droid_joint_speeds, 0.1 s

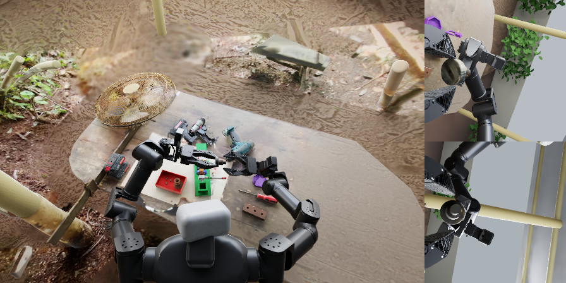R joints -50 -47 71 -77 -87 -40 76, 454 -97 307, -6 91 41, 99 -1 17, 56. L joints -51 27 -30 -93 48 51 -66, 455 -55 310, -20 -97 -12, -93 15 33, 44. Camera -123 -17 1357, 55 -2 -83, 0 -100 2

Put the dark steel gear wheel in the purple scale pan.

[0.03, 0.08, -0.02, 0.03, -0.01, -0.05, 0.01, 0.39, 0.00, 0.00, 0.00, 0.00, 0.00, 0.00, 0.00, 1.00]
